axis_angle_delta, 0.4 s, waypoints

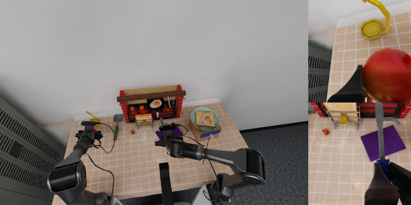R 249 -65 190, 62 7 -78, 9 -100 -2, 18. L 377 396 116, 64 26 -73, 3 -95 -31, 73. Camera -121 14 939, 65 -4 -76, -10 -99 -3

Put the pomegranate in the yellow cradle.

right rotation: 0.27 -0.46 0.84 0.1; gripper: 0.0
left position: 7.3 6.6 -1.0; rotation: -0.33 0.74 -0.59 24.4; gripper: 6.8
